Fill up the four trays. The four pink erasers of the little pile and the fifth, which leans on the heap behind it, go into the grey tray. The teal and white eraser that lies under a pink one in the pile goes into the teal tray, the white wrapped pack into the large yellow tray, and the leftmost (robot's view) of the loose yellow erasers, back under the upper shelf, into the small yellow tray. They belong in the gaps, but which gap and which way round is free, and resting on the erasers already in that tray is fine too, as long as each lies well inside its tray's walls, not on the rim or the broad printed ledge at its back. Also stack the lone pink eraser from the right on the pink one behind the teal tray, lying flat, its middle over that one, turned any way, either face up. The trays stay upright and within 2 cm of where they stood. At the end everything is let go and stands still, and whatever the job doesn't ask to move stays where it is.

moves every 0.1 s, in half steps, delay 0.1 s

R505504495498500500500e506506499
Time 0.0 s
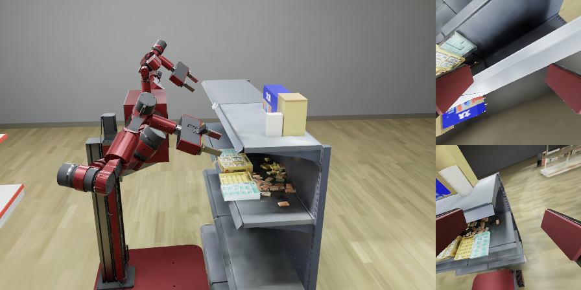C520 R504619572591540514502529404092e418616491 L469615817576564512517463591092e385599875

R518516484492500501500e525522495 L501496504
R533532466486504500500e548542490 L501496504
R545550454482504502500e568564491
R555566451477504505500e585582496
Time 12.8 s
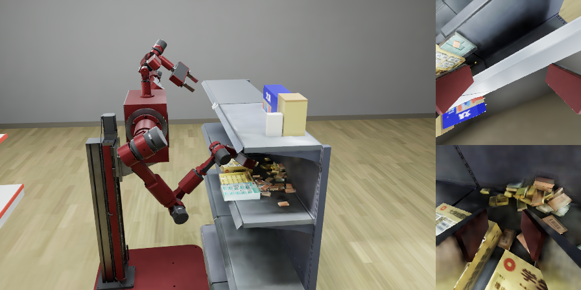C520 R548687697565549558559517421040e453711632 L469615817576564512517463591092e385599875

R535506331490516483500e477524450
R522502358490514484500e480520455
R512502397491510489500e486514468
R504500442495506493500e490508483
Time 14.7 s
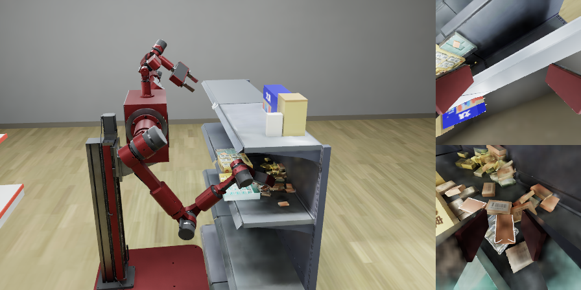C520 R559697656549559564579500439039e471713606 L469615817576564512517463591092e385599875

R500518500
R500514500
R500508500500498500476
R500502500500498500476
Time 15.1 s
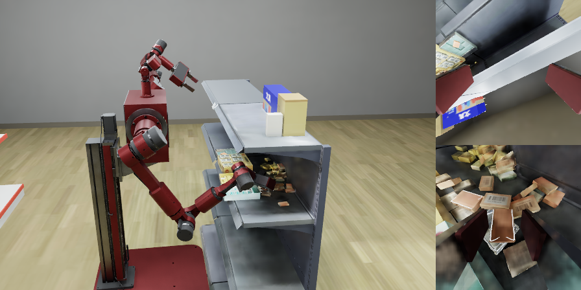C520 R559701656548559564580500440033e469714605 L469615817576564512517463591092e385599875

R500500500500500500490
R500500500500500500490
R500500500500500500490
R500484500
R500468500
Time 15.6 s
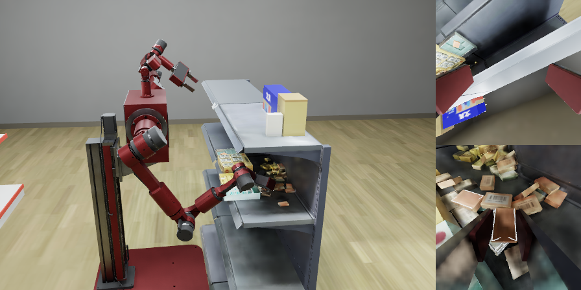C520 R559700656548559565580500440026e469714605 L469615817576564512517463591092e385599875

R500458500505512495490
R500454498507522491490
R498454500508524489490
R500452500510524489490
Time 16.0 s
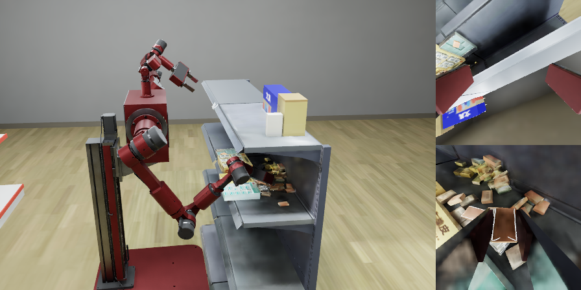C520 R559691655557555561573499432026e469713609 L469615817576564512517463591092e385599875

R498456500510524489490
R498454500510524489490
R498454500509524491490
R500452498510526489490
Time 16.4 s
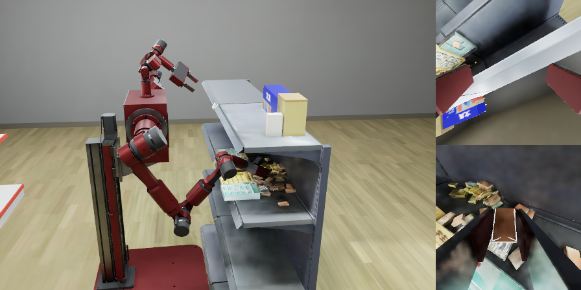C520 R559683655570547554561499421026e464714615 L469615817576564512517463591092e385599875

R500474500505514495490
R498494502
hold
hold
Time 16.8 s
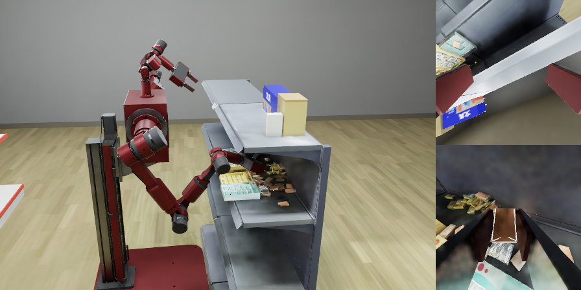C520 R558676655578541547552500415026e460713620 L469615817576564512517463591092e385599875

hold
R500504512502500502490e497500504
R502510547505498507490e500494516
R502518591508496513490e502488533
R496522635510494517490e503480549
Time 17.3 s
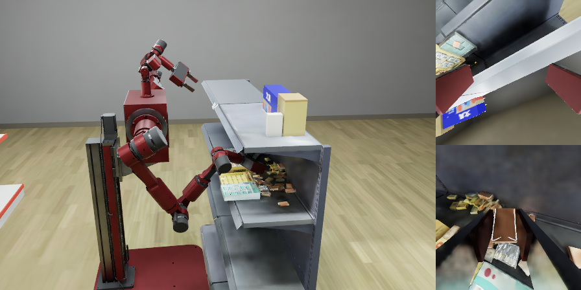C520 R559679662576544549552504415026e460712623 L469615817576564512517463591092e385599875

R484524673509492521490e502472561
R469526698505492521490e501466569
R449524709500494516490e496462572
R430522716494494511490e494458574
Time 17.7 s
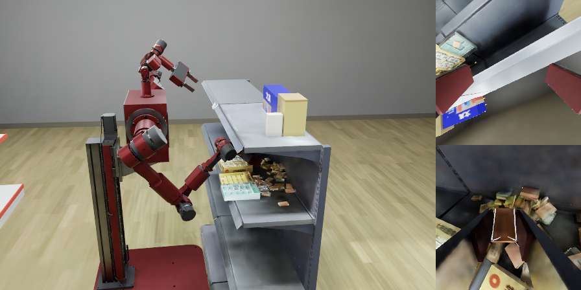C520 R554685700566552554554517418025e460706635 L469615817576564512517463591092e385599875

R415518708492494503490e492456572
R410514687490496497490e489456567
R409512665489498490490e488456559
R414504638490498483490e487460553
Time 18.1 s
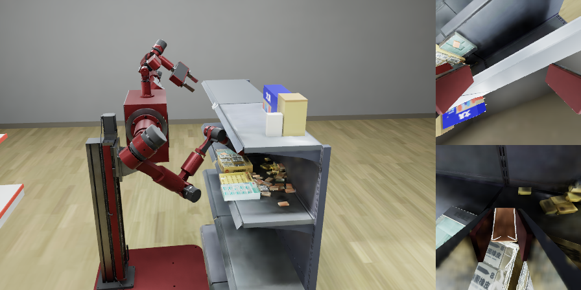C520 R537689742564556552555513418025e458698650 L469615817576564512517463591092e385599875

R426500613493498479490e486464544
R438500586495498481490e487470535
R456498558496498485490e491476525
R477496533497500492490e496486516
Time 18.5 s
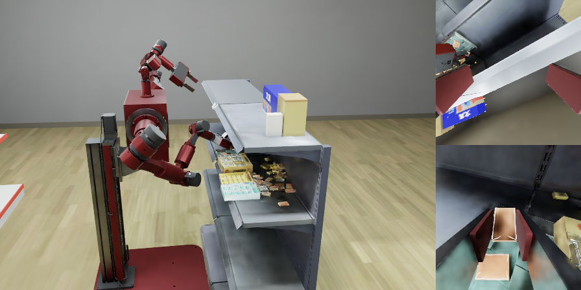C520 R522690764571549550557502418025e456691658 L469615817576564512517463591092e385599875

R490498513e499494506
hold
hold
hold
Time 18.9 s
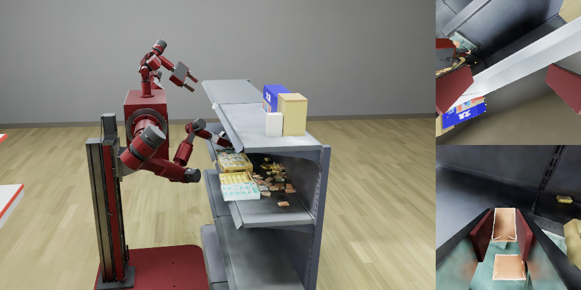C520 R520689767572548550557500418025e456688661 L469615817576564512517463591092e385599875

hold
R504510503495500507490
R507518507490500515490
R507522507490500515490
R505520505492500513490
R504522503495500505490
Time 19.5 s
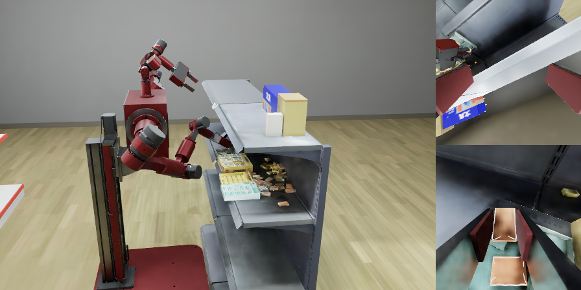C520 R522693768569556547557499418025e457685663 L469615817576564512517463591092e385599875

R500522502
R500520500
R500514500
R500506500500500502514e511502495
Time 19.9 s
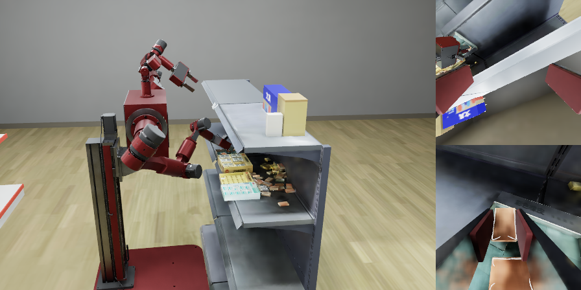C520 R522697768567559546557499418025e457684664 L469615817576564512517463591092e385599875

R500502500500500502512e510500497
hold
hold
hold
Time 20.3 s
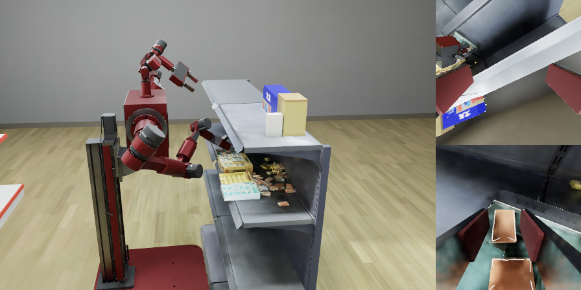C520 R522697769567559546557500418037e458684663 L469615817576564512517463591092e385599875

hold
R500484500
R500468498
R500454498505500493500
R498444500510500485500
R500442500510500485500
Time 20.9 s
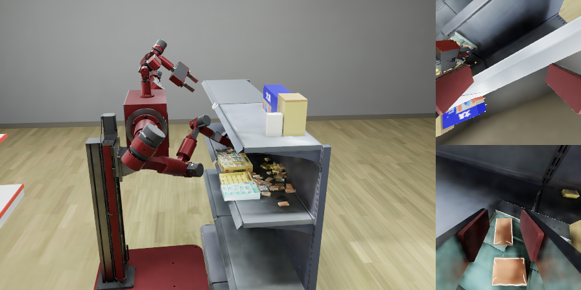C520 R522690768569556547557500418037e459683664 L469615817576564512517463591092e385599875

R500444500510500485500
R498468500505500491500
R500494498
hold
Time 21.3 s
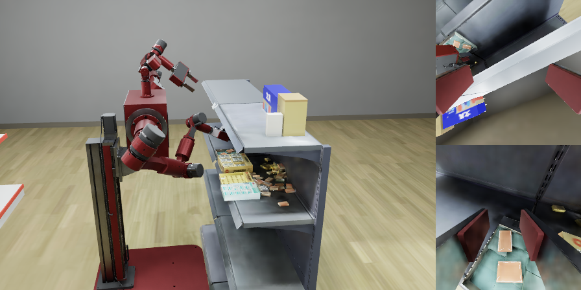C520 R521681768573547550557500418037e459684663 L469615817576564512517463591092e385599875

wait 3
R517504482500506502500e503504496
R562516428498524502500e512514484
R615532356496548499500e520528469
R642542291496568499500e526538455
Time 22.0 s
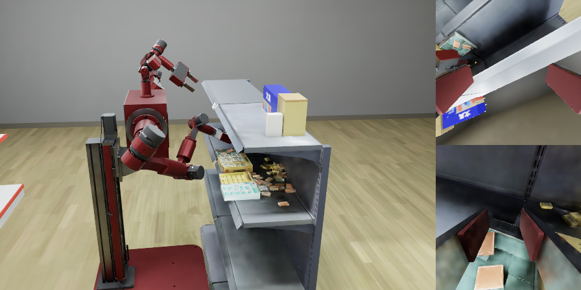C520 R531683757579548539545499411037e460687660 L469615817576564512517463591092e385599875

R641540241496580499500e530544446
R621534210497586495500e529546437
R587524207497586492500e525544437
R549516234499578490500e520538442
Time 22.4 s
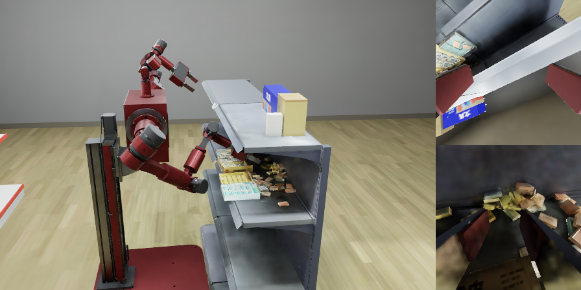C520 R558690700588546486486497401037e466696649 L469615817576564512517463591092e385599875

R519508293502562488500e513530451
R503502379499536492500e508516473
R500500454498514498500e503506490
R501500492
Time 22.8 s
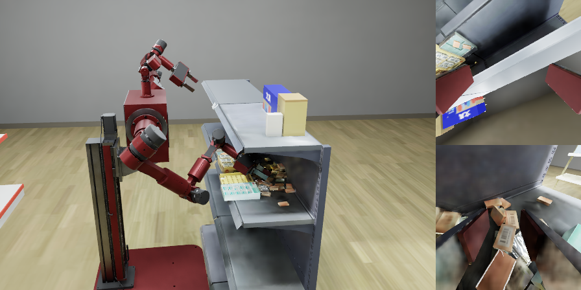C520 R562692663579540454450499413037e469701640 L469615817576564512517463591092e385599875

hold
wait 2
R502510498505512505500
R505518497509526511500
R505518497507526511500
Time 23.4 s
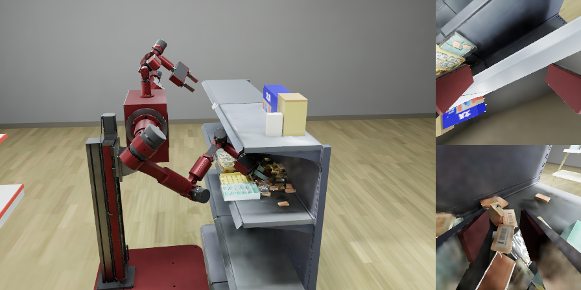C520 R563694662574544449443500417037e470699642 L469615817576564512517463591092e385599875

R505520497507522509500
R502522498503512505500
R500522500
R500518500
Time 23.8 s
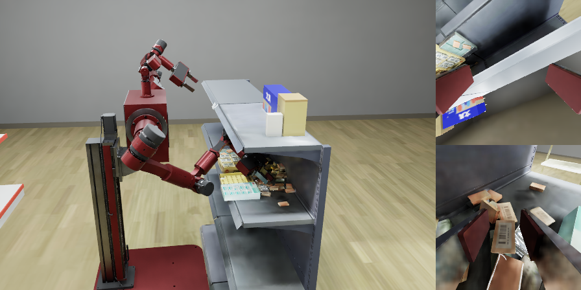C520 R564697662565549442433500426037e474693647 L469615817576564512517463591092e385599875

R500514500
R500508500500500502478
R500502500500500502478
R500500500500500500490
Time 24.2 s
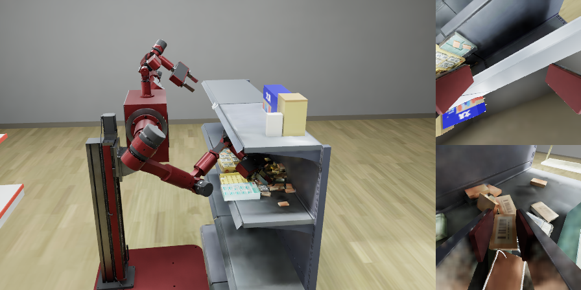C520 R563700662564549442433500426026e473693647 L469615817576564512517463591092e385599875

R500500500500500500490
R500500500500500500490
R500484500
R500468500
R495464507497488494490
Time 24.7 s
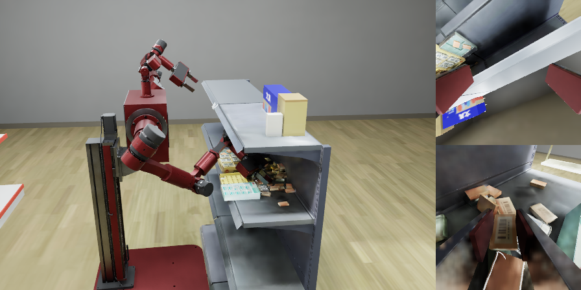C520 R563698662564550442433499426026e472694647 L469615817576564512517463591092e385599875

R488468513493478489490
R486474512493474489490
R486472512493472489490
R491486505495486495490
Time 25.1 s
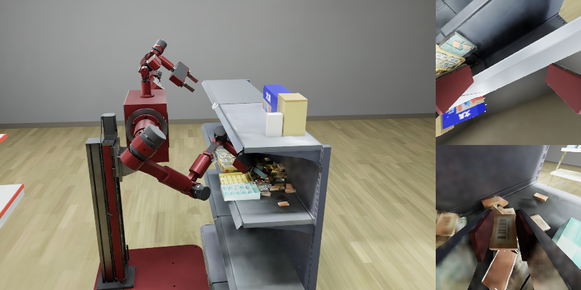C520 R561692664575543450444500417026e469698644 L469615817576564512517463591092e385599875

hold
hold
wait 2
R499498524502494500490e501498504
R496492588504476501490e502488514
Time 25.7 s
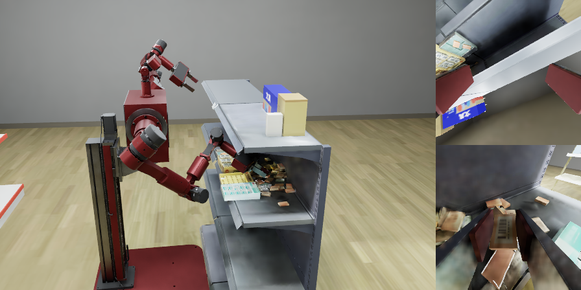C520 R560690665579541454450499414026e467700642 L469615817576564512517463591092e385599875

R483486665504454499490e504478527
R459482724504438499490e505470537
R429484749502432500490e506462543
R399488749500430502490e504458545
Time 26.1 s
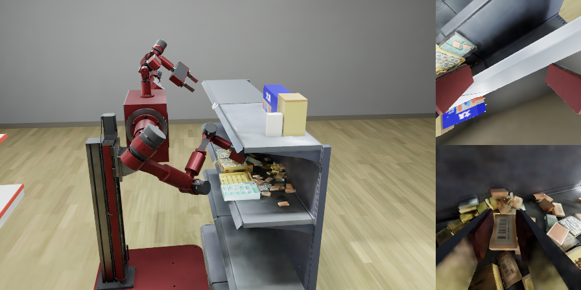C520 R554688704590542487485502401026e468695648 L469615817576564512517463591092e385599875

R379496730498432502490e502460541
R378504685498442502490e499466536
R397510631496456501490e500474526
R435508576496474501490e500482518
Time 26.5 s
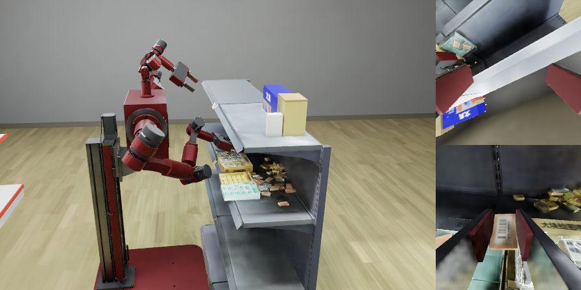C520 R530688749586543528531500405026e469688656 L469615817576564512517463591092e385599875

R478500527500492502490e499492508
R495500503
R500500500
hold
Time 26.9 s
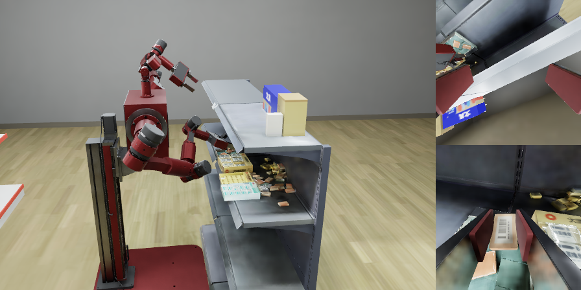C520 R524688755583544534538500408026e469686657 L469615817576564512517463591092e385599875

hold
R501510504497486506490
R505518507492474511490
R507522505492474511490
R507524505494476511490e514518474
R504524503497488506490e498518484
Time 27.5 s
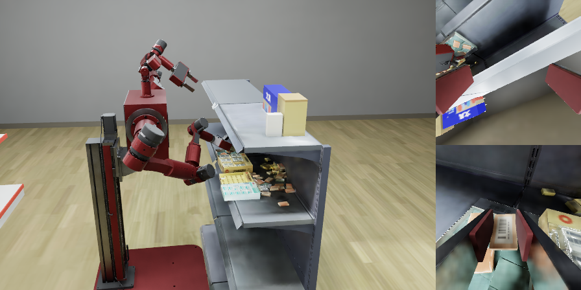C520 R525692757573552545554498416026e473688653 L469615817576564512517463591092e385599875

R502526500
R500520500
R500514500
R500508500500498500514
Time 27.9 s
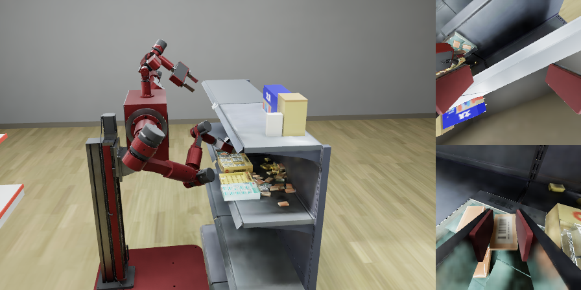C520 R525696757570553547556499417026e473691651 L469615817576564512517463591092e385599875

R500502500500498500512
hold
hold
hold
